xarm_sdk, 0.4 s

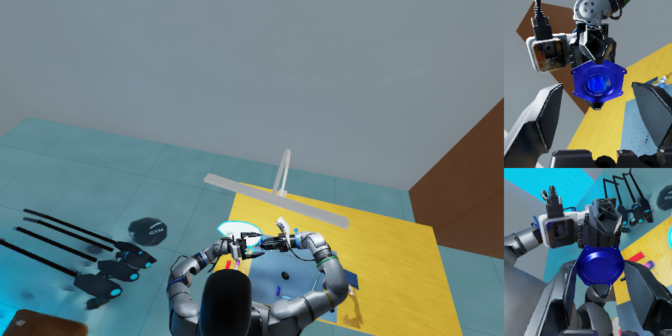R 256 -91 226, -1 96 -28, 60 -22 -77, 42. L 258 -82 219, 0 -96 27, -80 -16 -58, 63. Camera -56 -37 1079, 62 -1 -78, 1 -100 2
right.set_servo_cartesian([256.1, -91.2, 225.7, -110.3, -35.2, 12.4])
right.set_gripper_position(434)
left.set_servo_cartesian([258.5, -82.1, 218.7, -65.2, -49.9, 160.5])
left.set_gripper_position(656)

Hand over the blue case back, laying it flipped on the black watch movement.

right.set_servo_cartesian([257.0, -93.6, 225.8, -110.7, -35.3, 12.2])
right.set_gripper_position(0)
left.set_servo_cartesian([259.1, -79.7, 217.9, -65.1, -50.0, 160.5])
left.set_gripper_position(661)
